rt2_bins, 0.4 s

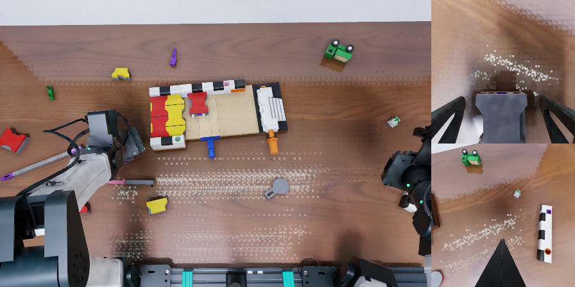R 247 -336 205, 68 -23 -70, -33 -95 0, 0. L 344 315 24, 47 21 -86, 40 -92 -1, 84. Camera 54 30 794, 35 2 -93, 0 -100 -2

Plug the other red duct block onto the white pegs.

0 128 128 128 128 128 128 255 128 128 127 128 128 128 20
